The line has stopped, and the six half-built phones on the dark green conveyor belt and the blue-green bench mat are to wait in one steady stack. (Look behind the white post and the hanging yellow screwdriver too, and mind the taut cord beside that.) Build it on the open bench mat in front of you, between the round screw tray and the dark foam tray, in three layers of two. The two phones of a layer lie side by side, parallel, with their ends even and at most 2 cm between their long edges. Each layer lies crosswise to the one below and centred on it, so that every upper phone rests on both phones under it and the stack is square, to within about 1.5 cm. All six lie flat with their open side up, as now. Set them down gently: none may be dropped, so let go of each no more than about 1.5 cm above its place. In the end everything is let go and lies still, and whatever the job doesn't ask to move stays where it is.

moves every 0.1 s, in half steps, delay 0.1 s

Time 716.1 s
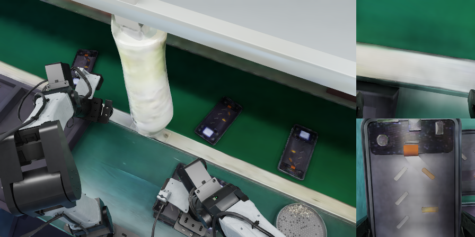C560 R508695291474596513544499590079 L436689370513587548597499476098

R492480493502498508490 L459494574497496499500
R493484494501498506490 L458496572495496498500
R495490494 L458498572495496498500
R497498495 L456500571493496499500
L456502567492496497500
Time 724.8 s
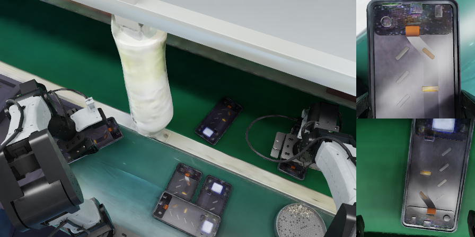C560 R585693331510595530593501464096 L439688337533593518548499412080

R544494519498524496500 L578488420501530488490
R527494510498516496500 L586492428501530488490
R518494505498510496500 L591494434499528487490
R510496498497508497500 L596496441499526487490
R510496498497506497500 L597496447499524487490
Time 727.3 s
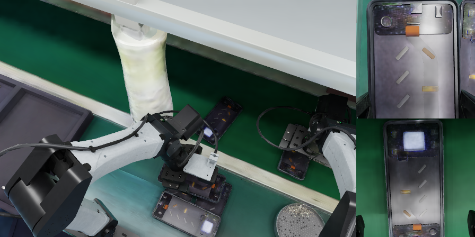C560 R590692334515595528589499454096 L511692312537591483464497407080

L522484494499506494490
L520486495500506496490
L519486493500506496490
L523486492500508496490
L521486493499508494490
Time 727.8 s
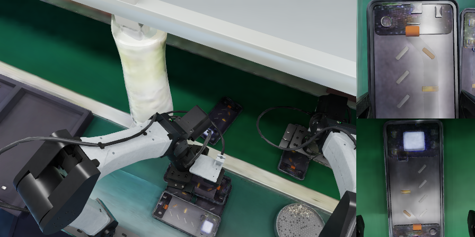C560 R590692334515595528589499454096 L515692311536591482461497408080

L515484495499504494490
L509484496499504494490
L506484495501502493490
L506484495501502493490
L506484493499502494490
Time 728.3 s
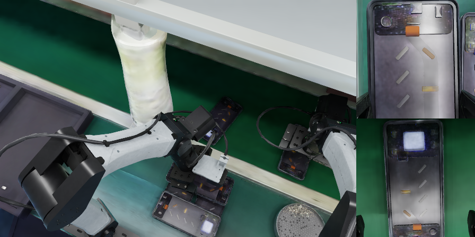C560 R590692334515595528589499454096 L516692312536591481460497408080

L504484494500502496490
L504484494
L504484494
L503486497
L503488497
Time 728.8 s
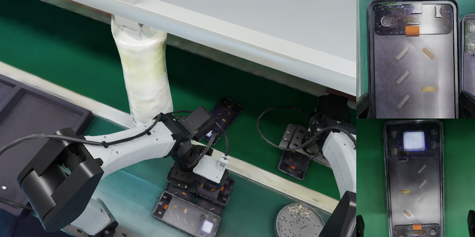C560 R590692334515595528589499454096 L516692311537591482459498409080

L501494497
L500498496
hold
hold
hold
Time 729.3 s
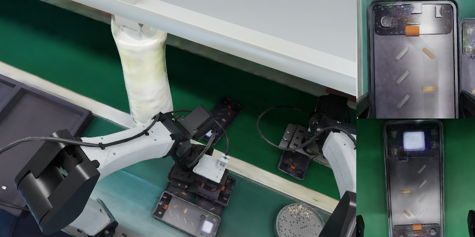C560 R590692334515595528589499454096 L517690311538591482459499409080

hold
L507512506502502495490
L514524511507502492490
R502498508504498498500 L508544507504502494490
R505494515507498497500 L498562501502502499490
R507512521507500497500 L488568492496502506490
R509532524505500497500 L484564490494502507490
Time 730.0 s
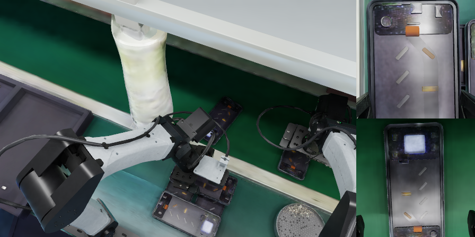C560 R591692335516594530589500454096 L518695311540590482459500409080

R510556522 L487548491498502505490
R509572516498500501500 L490538492
R509568509496500502500 L491528495
R510556507496500502500 L491524495
R509532505 L491524495
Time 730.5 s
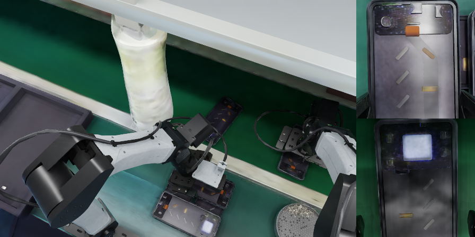C560 R592704338515595528589499454096 L517698311540590482459500409080

R508516503 L489524494498502505490
R505506502 L489524494496502506490
R504504500 L489522494496502506490
R503504497 L492514497
R502506495 L496506500
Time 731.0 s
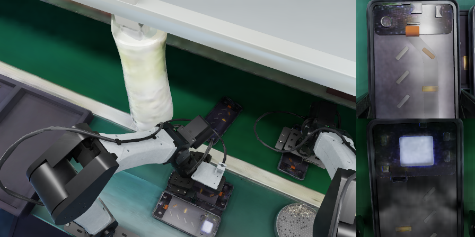C560 R592706339516595529589499453096 L516701310538590480458498409080

R502506495 L499502503502500499514
R502506495 L499500503502500499510
R503504497 L498502501500500500508
R501502497
R501502497500500500468 L497494499
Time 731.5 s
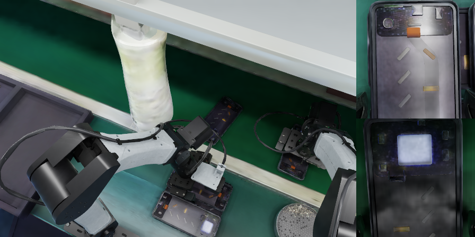C560 R593707338516595528589499454096 L516701310538590481457499410090

R499502498500500500468 L499488498
R500500500500500500481 L497470497499498503500
R500500500500500500486 L495452498497496503500
R501494502500500500486 L506438522501480502500
R502486504500500500486 L516434543504466500500
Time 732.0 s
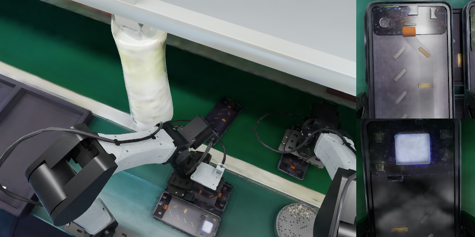C560 R593707338516595528589499454079 L516698310538590480458497409090

R501470502 L518452558503452503509
R500452500498500501490 L514472568503444507509
R490436498500502500490 L511484576502440508505
R480424494505506497490 L512490583502438510500
R458428484507506497490 L514494588502436508500
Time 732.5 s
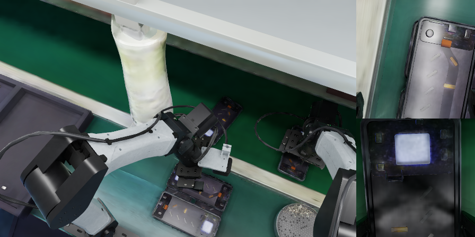C560 R592706336515596525589499454079 L519693318540591489481497402098

R439430473510504498490 L518492591503436507500
R425442462507504497490 L518490593505436506500
R425454457505504497490 L518490593507436506500
R432458457506508495490 L516490592507434506500
R434458458506508495490 L513490591505434506500
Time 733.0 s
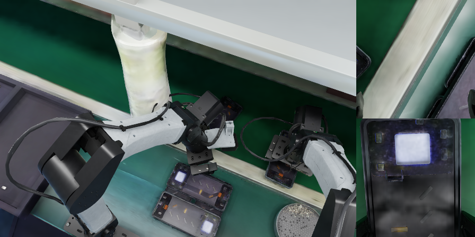C560 R579701329513596525589500455079 L522693330536593501515496401098

R435456459508508494490 L514490593505434506500
R437454463508508494490 L512490593504434505500
R438456460508510494490 L509490591503434507500
R437460459508510494490 L507490587503434507500
R438462456506510495490 L509490586503436507500
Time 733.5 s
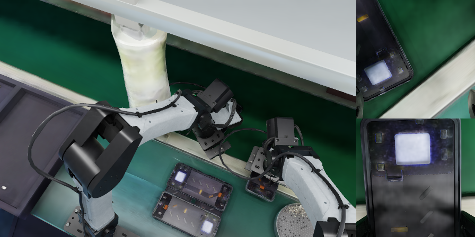C560 R562698319513596525590499456079 L527693346530594514550496414098

R439464453506510495490 L505490583502438508500
R440464455506512495490 L503492578503444507500
R441466452506512495490 L503492573503450505500
R441466452506512495490 L500492562504460505500
R443466452506512495490 L501492555504468505500
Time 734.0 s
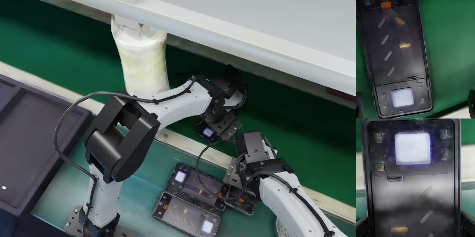C560 R546696310513596525590499456079 L532692357524595520572496431098

R443466453506512495490 L496492539504478505500
R443466453506512495490 L491494528504484505500
R447466456506510495490 L488494521504488505500
R453468460508508494490 L488494521505490506500
R468468468508508494490 L488494521507490506500
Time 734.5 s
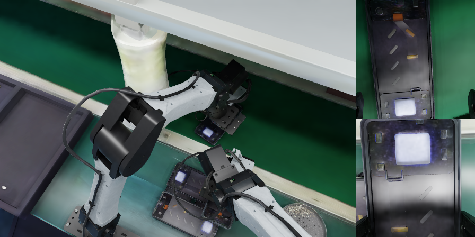C560 R531694301513596525591499458079 L532692359523595521576496435098

R477468478509508496490 L488494523506490504500
R484468483509508496490 L491496519506492504500
R484468490509506496490 L493496514503494503500
R486466493511504495490 L499498507
R491466500512504497490
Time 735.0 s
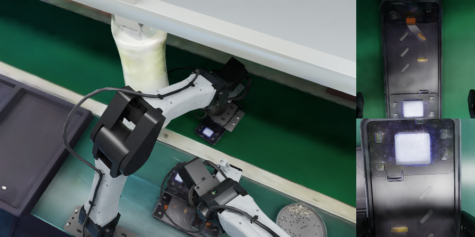C560 R525694296514596525591498458079 L531691362520595525578499438098

R493464503512504497490
R492464506512504497490
R489464505512502497490
R486464504512500497490
R492466506512500497490
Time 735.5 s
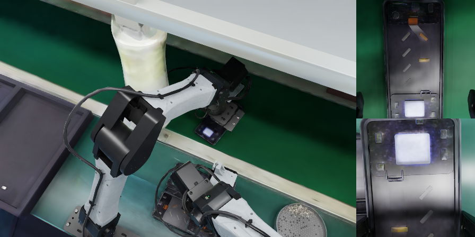C560 R522693294513596525591498459079 L531691362519595525579500438098

R497468508510502498490
R502468510510504498490
R503468512510504498490
R505468511510504498490
R503468512510504498490
R504472509510504498490
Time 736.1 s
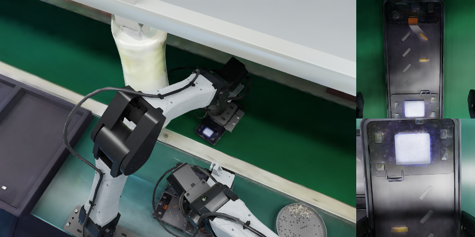C560 R521692294514596526591498459079 L531691362519595525579500438098

R503480505508502498490
R503488501
R502496499
hold
hold
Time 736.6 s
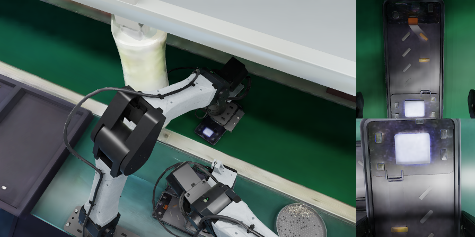C560 R522689295515594530591499458079 L531691362519595525579500438098

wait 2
R492512506503500503490 L509514511503500497500
R488524512507500506490 L516528521506500493500
R490542507504500505490 L518550525505500496500
R498560496 L515566524
R504562489497500497490 L508568516500500500500
R508562488494500496490 L501562513498500501500
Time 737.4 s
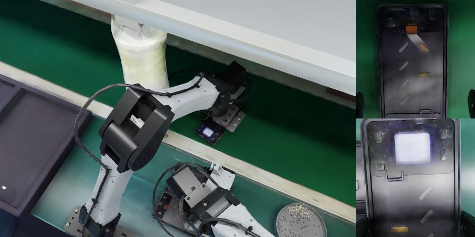C560 R521694295513594532591502458079 L534700365520595525579500438098

R506548493494502496490 L496542506
R505538496 L495526504
R505528496 L493514503
R506524493 L492512502
R507524492 L489514501
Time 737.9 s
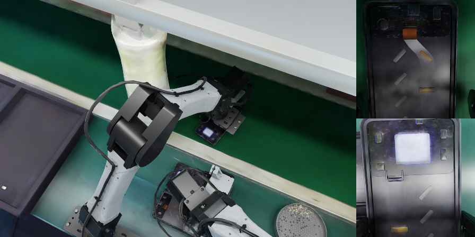C560 R521697295513594532591501458079 L535704366520595525579500438098

R507524492496500495490 L488514499
R507524492496500495490 L488514499
R507520492496500495490 L490512498
R503512497 L496504500
R500504500
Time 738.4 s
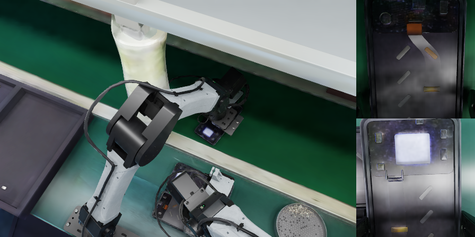C560 R522700294515594530590499457079 L534705366520595525579500439098

R500502500500500500514 L499502498500500500467
R500500500500500500513 L499502498500500500467
R500500500500500500511 L497502497499500503482
R501502497 L497504497499498503486
R501494497 L497496499499498503486
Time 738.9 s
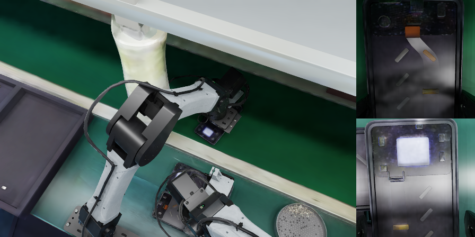C560 R522700294515594530590499457090 L534705367521594525579499438079

R501488497 L498488501499500503486
R500470496 L497472499497498503490
R501452497 L497456497
R508436498498500501500 L495438494500494500490
R516428497498502501500 L494424492505492496490
R544436491496508500508 L485422472506490495490
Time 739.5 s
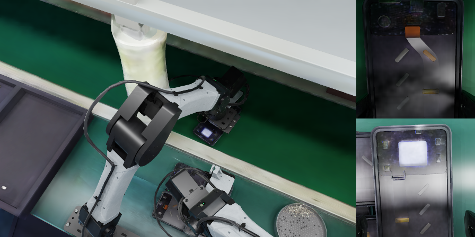C560 R522695294516594530590499457090 L532704365518596522579500439079

R566448485492512497508 L476420454508488494490
R578454488492514497505 L469430437508488494490
R575454490495514498500 L470440435509488496490
R569454492496514500500 L474446435509488496490
R568454495496514502500 L475448441510486493490
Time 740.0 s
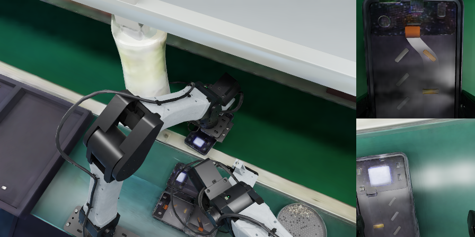C560 R536686294521594526584497446096 L524698351515597521582500443079

R567452498499514503500 L474448444512486492490
R565454499500514504500 L472450444512486492490
R557456500500514504500 L474452444512486492490
R551458501500512504500 L474456444512486492490
R537464503501510506500 L471460443511484495490
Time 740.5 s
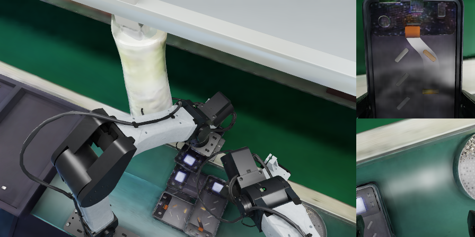C560 R550680295525594524575496434096 L516695337514596522585500447079

R529468500503508505500 L469464442511484495490
R513474499503502505500 L466466441509484496490
R502480499501498506500 L461470439508482498490
R497482499501498506500 L459472440508482498490
R496484500501498506500 L456474439508480498490
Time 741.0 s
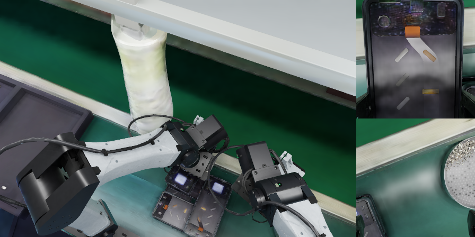C560 R554678295526594523573496431096 L509693324513596524588500452079

R496484500501498506500 L469476461508484498490
R496486500501498506500 L472478467508484498490
R496488500503498505500 L475478470508486498490
R497492497 L473482464508488498490
R498494496 L477478469507490497490
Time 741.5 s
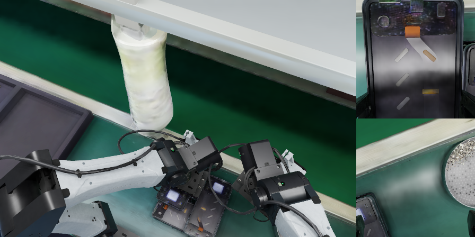C560 R553676296524594524573499432096 L503692312511596525590501457079

R500498500 L483480477509490496490
L485480483510492498490
L487482486508494498490
L490482492508494498490
L490482493508496498490
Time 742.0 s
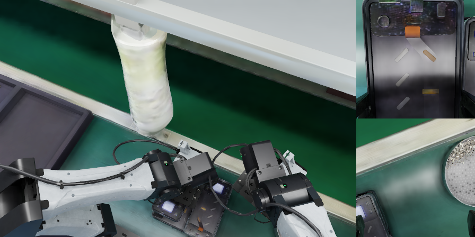C560 R553676295523594524573499432096 L501691307511596526591500458079

L491482491509498496490
L493482490509500496490
L495482494509498496490
L496482502508496498490
L496484506508496498490
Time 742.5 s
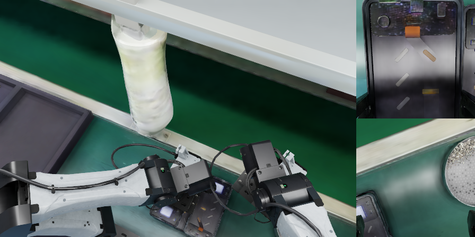C560 R553676295523594524573499432096 L500691304512596526590500457079

L497484508508496498490
L499484507507498497490
L499484507508498498490
L499484507507498497490
L501488506505498497490
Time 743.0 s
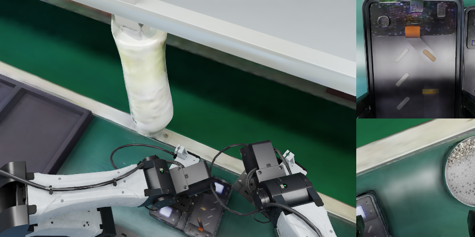C560 R553676295523594524573499432096 L499690304512595528591501458079

L503492505
L503494503
L504496500
L504496500
L504496500
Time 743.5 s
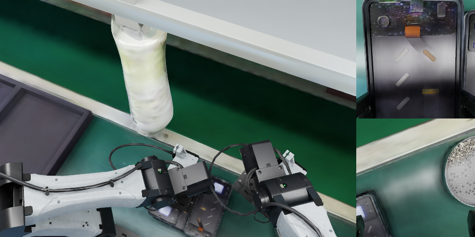C560 R553676295523594523573499432096 L499689305512595530591501459079

L504496500
L504496500
L504496500
L504498500
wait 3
L514510502502500495490
L526520504502500490490
L521538503503500492490
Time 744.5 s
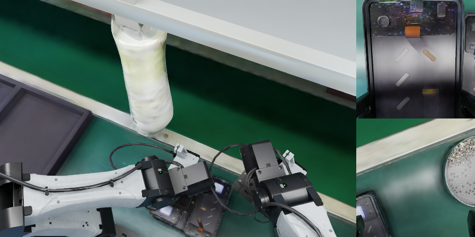C560 R553676295523594523573499432096 L500688305514594530591500458079

L509558500499500498490
L491564495498500505490
L488558492497500508490
L491542495
L493532494
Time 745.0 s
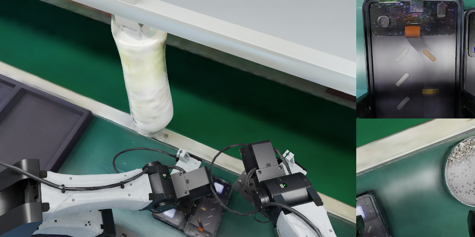C560 R553676295523594523573499432096 L502696305515594530591499458079

L492524497
L489522496
L489520496
L488520497499500507490
L488520497499500507490
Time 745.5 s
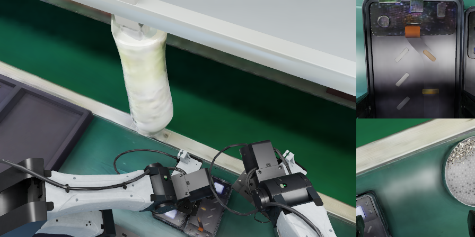C560 R553676295523594523573499432096 L503697305516594530591498458079

L486520498499500507490
L488516497
L493510499
L498504501500500500514
L498502501500500500510
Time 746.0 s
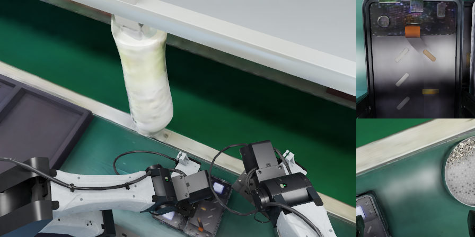C560 R553676295523594523573499432096 L501699304513595529591500458081

L498500501500500500508
hold
L497494499
L497488499
L497470499
L497452499
L502432495
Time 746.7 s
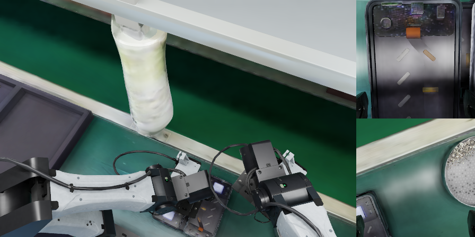C560 R553676295523594523573499432096 L501697304513595530591501458089

L503422488
L491420471500496504509
L476422458498494510509
L473428455498492510505
L470434459498490510500
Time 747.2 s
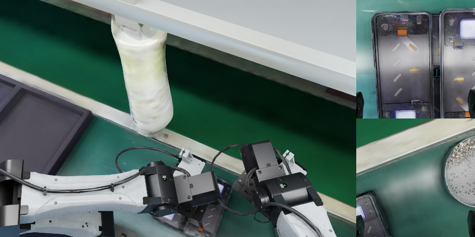C560 R553676295523594523573499432096 L503684300516594530590499457098

L479446468498494505500
L489452476499496503500
L492466488
L493476494
L493486499
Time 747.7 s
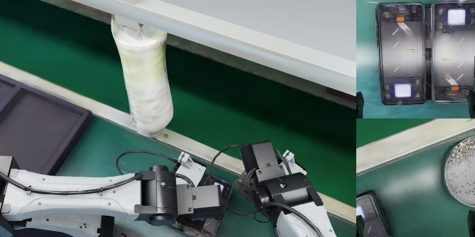C560 R553676295523594523573499432096 L502676294514595530591500458098

L493488499
L496488500
L497488499
L500488500
L500490500
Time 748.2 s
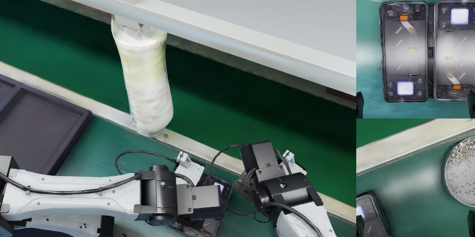C560 R553676295523594523573499432096 L501675294513595530591501459098

L500496500
hold
hold
hold
hold
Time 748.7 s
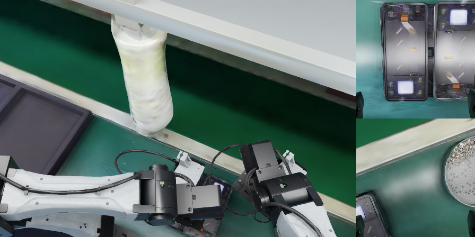C560 R553676295523594523573499432096 L501675294513595530591501459098

hold
hold
hold
hold
hold
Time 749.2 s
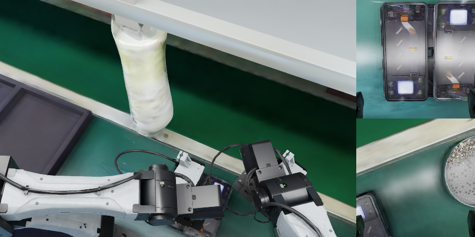C560 R553676295523594523573499432096 L501675294513595530591501459098

hold
hold
hold
hold
